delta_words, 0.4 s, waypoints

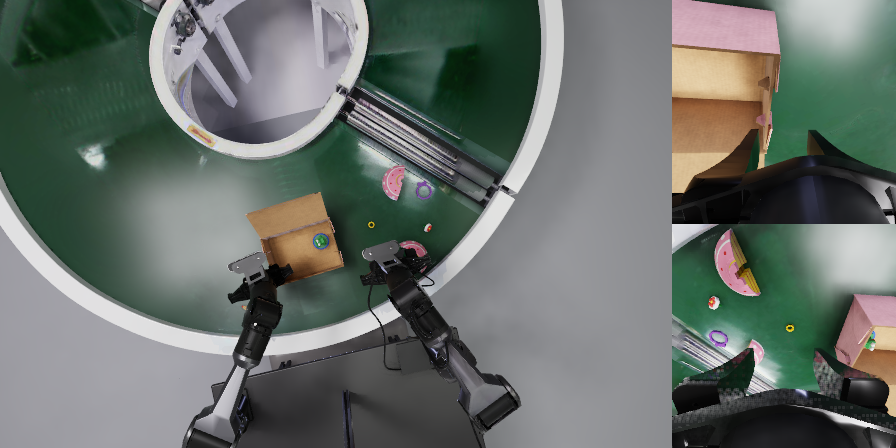R 138 1018 -39, -4 95 31, -94 7 -32, 59. L -176 1047 -76, -26 89 37, -90 -8 -43, 38. Camera 1189, 1 100 4, 100 -1 0

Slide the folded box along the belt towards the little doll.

R right 30 down 42 near 3 tipnear 4 ccw 10 tipleft 1 open 8 L right 4 down 21 away 19 tipaway 3 cw 6 tipright 1 close 1
